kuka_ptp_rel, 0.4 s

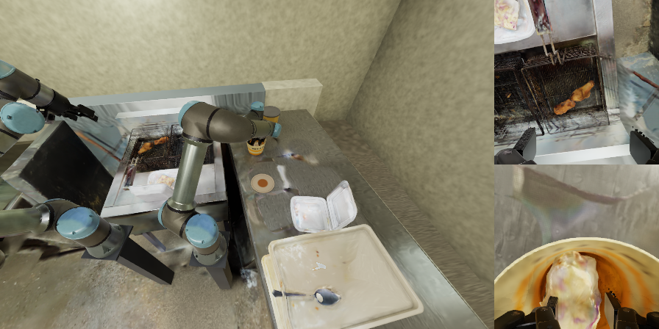R joints 63 -53 85 -122 -90 -53, 672 -437 39, -1 0 -100, -45 89 0, 46. L joints 72 -127 111 -103 -81 -15, 372 311 434, 50 1 -87, -2 100 0, 87. Camera -270 -431 898, 67 4 -74, 6 -100 0

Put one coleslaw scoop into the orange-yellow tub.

R: PTP_REL {A1 0.07, A2 -4.24, A3 -3.36, A4 7.62, A5 0.06, A6 -0.34}
R: GRIP(53.0)
